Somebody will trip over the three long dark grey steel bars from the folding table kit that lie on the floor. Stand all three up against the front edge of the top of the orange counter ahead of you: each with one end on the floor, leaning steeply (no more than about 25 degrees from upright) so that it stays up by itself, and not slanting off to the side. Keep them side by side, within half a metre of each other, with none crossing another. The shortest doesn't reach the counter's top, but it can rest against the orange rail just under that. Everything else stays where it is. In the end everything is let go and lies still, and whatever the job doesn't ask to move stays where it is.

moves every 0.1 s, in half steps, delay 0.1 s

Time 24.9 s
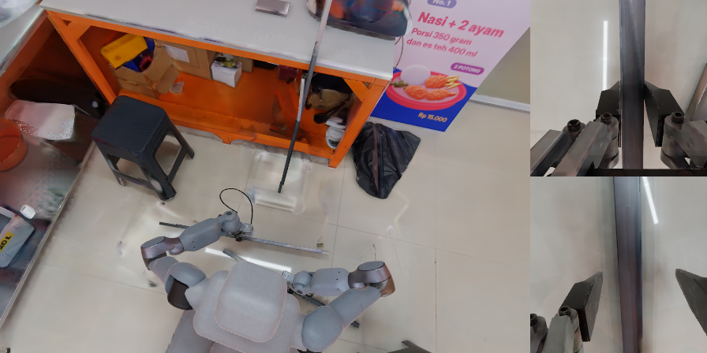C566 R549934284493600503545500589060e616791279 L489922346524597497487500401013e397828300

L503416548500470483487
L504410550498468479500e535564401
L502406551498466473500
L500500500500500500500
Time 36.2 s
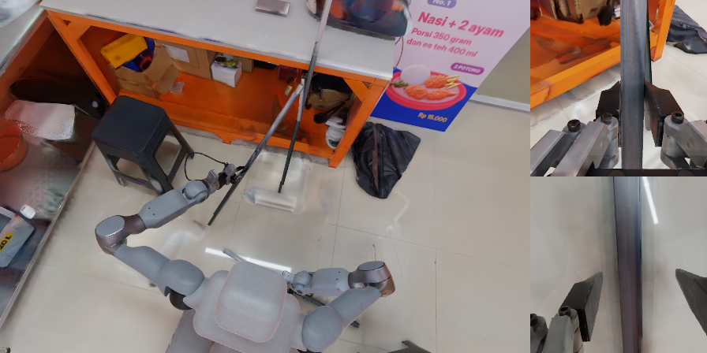C566 R549934284493600503545500589060e616791279 L490833417568538563568500426018e372779312

L514470570513480489490
L510476548508488493490
L512480549508486493490
L516480564512480491490
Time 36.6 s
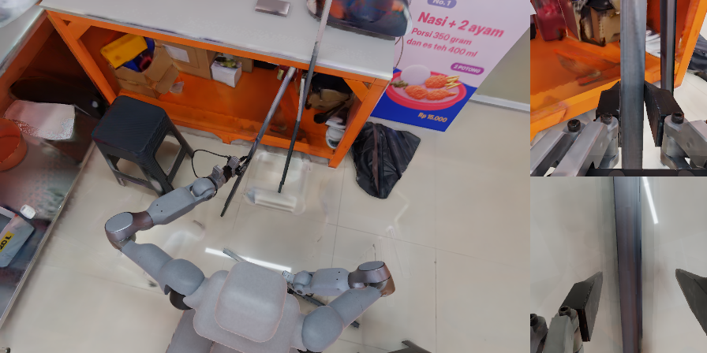C566 R549934284493600503545500589060e616791279 L492829428562530572576500435018e377786318

L523476566514478491490
L522480569514476491490
L524482572516474492490
L524486562512478493490
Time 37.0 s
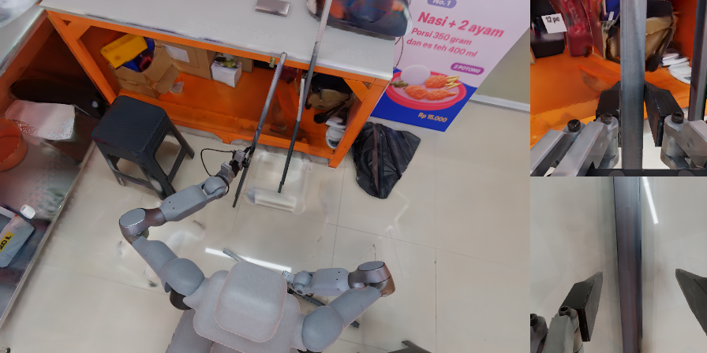C566 R549934284493600503545500589060e616791279 L498826441550519584586500449018e387795325

L524488562510476494490
L520488563513474495490
L523488555513478495490
L509494535507488497490
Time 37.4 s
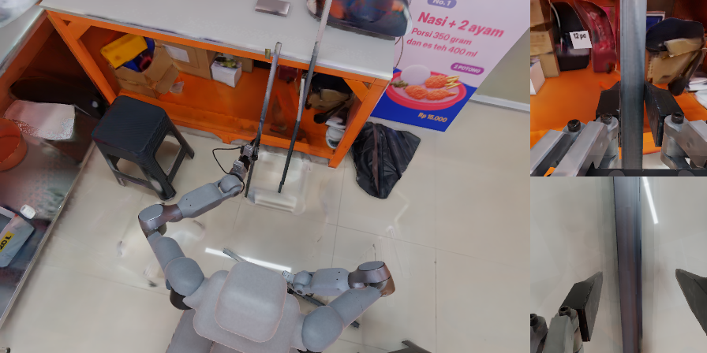C566 R549934284493600503545500589060e616791279 L503824452537511592593500463018e400803331

L504496528506490498490
L505494530506486500490
L514494527506488498490
L511494524506490498490
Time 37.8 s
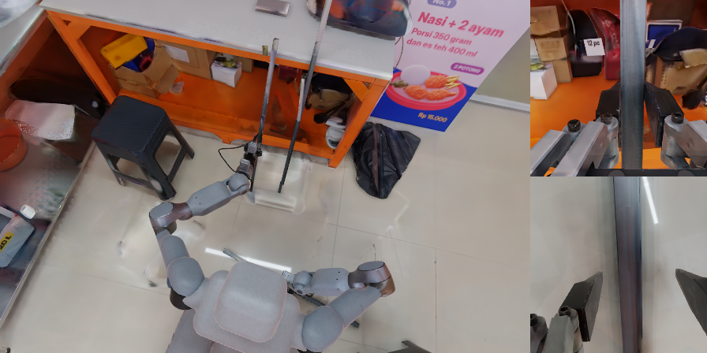C566 R549934284493600503545500589060e616791279 L505824457530508595595499470018e408806334

L502496523504492500490
L505496518504494500490
L502494516504492500490
L506494515504492500490
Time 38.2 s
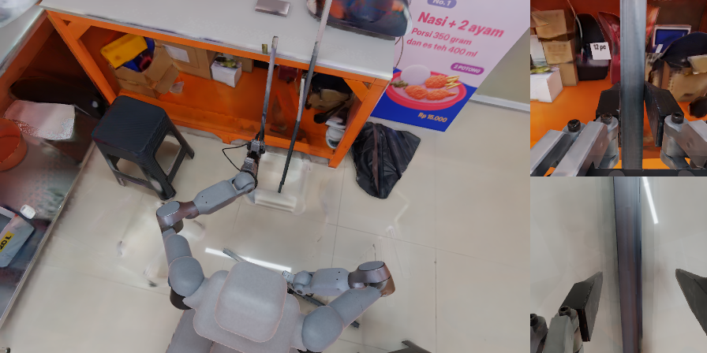C566 R549934284493600503545500589060e616791279 L506824460525506597597500475018e413808336

L506494515504494500490
L502494512
L498496507
L499494503
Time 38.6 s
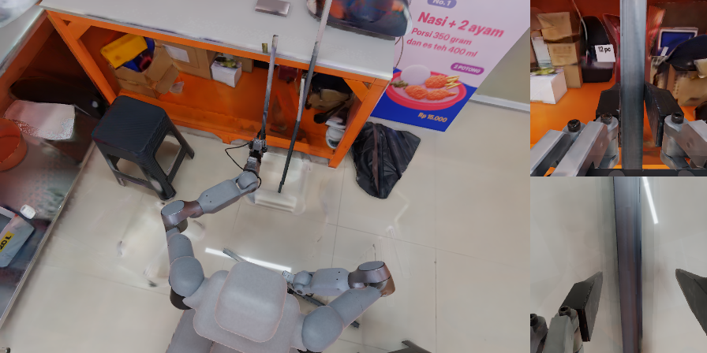C566 R549934284493600503545500589060e616791279 L507824462522505597598500478018e417809337

L500494500
L500494500
L500496500
hold
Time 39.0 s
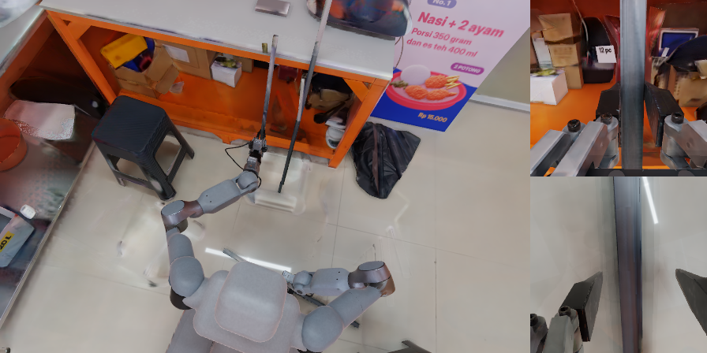C566 R549934284493600503545500589060e616791279 L507824462522504597598500478018e417809337

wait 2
L500504500500500500507
L499510498
L499514498
L499520496
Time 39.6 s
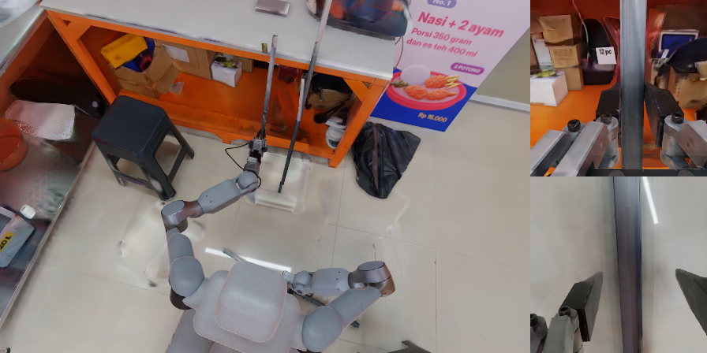C566 R549934284493600503545500589060e616791279 L507824462522503598598500478018e417809337

L499520496
L499518496
L500518496
L500520496
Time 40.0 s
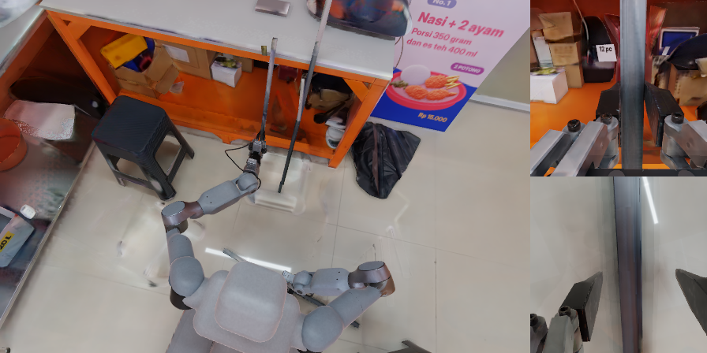C566 R549934284493600503545500589060e616791279 L507827461522503598598500478018e417810336

L500518496
L499518496
L499518496
L500522496
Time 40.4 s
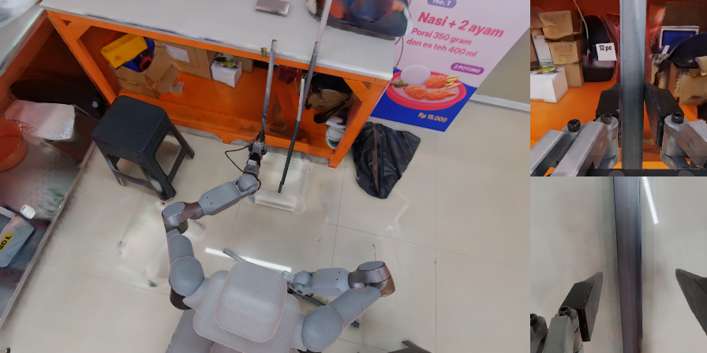C566 R549934284493600503545500589060e616791279 L506828461522503598598500478018e417810336

L500526496
L500500500500500500500
hold
hold
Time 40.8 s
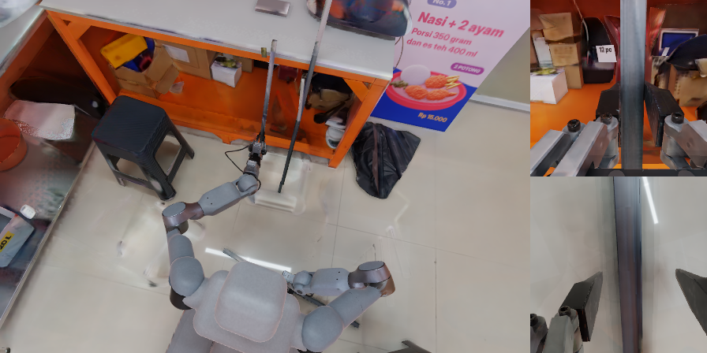C566 R549934284493600503545500589060e616791279 L507828461522502598598500478018e417811336

hold
hold
L500506504
L502508510
L502510512496500501500
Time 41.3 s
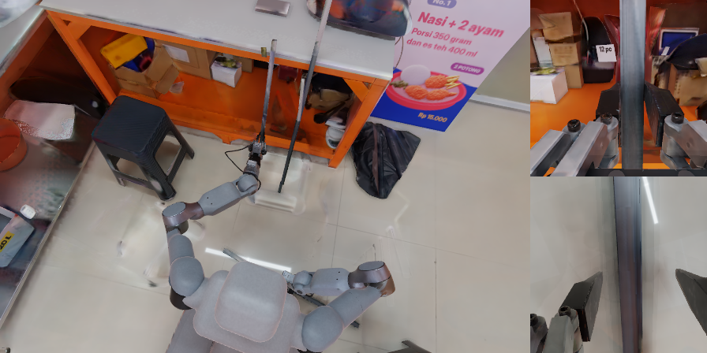C566 R549934284493600503545500589060e616791279 L507828462522502598598500478018e418811336

L502510512
L501508508
L500508506
L501508502497500499528
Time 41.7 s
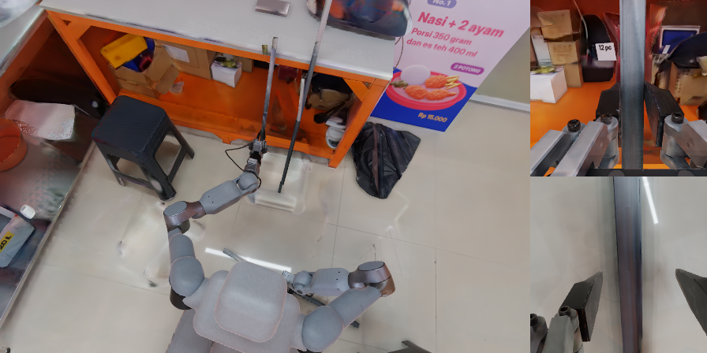C566 R549934284493600503545500589060e616791279 L507829463522503598598500478018e419810337

L500508500497500499528
L501510497498500501521
L501512497498500501506
L501512497
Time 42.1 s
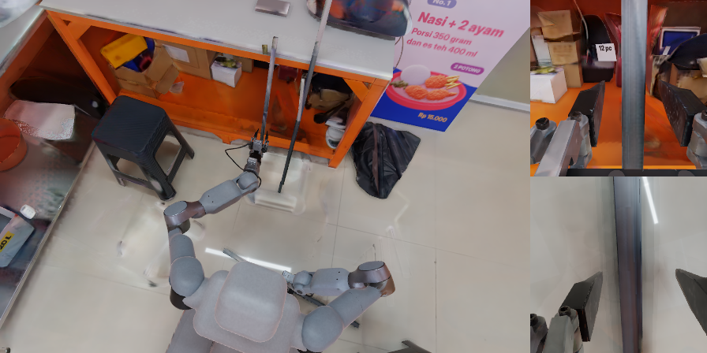C566 R549934284493600503545500589060e616791279 L507828464522503598598499478045e419810337

L499510498
L498506501
hold
L494502479498500501509
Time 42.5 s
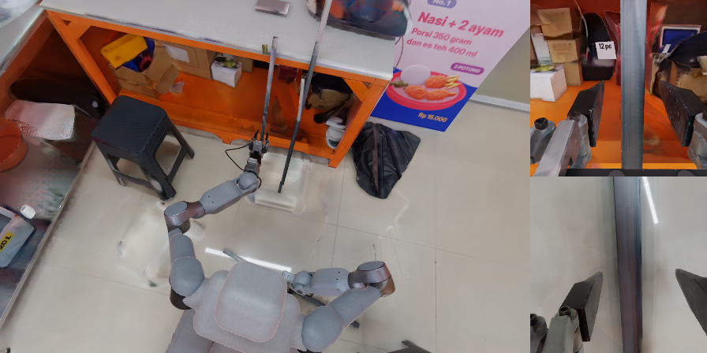C566 R549934284493600503545500589060e616791279 L507830463522504598598500478045e418811336

L492500458498500501509
L479500429496502501513
L471500408492502501508
L445508401490502502512
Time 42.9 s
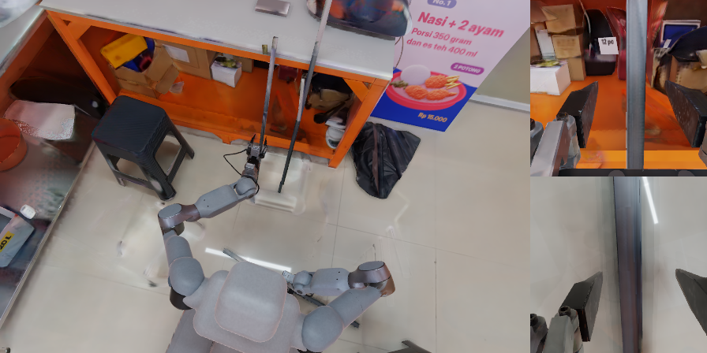C566 R549934284493600503545500589060e616791279 L501831452520508598598501479059e408809332

L433510399487502501508
L412520410488502502512
L408520417492502501509
L397526428492502501512
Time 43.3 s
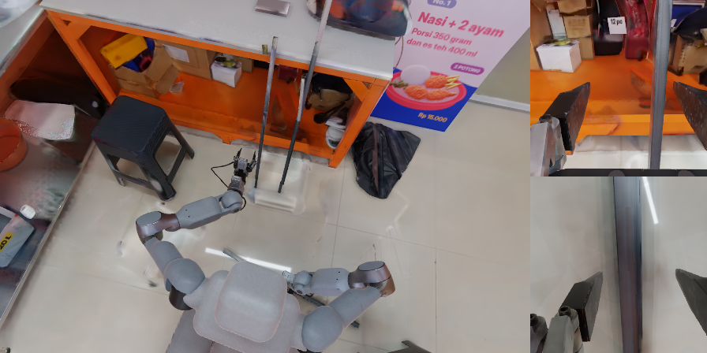C566 R549934284493600503545500589060e616791279 L484835434521516597598500479072e390803321

L397528432492502501508
L393528438496500500512
L392532441496500500509
L406534450494500502512
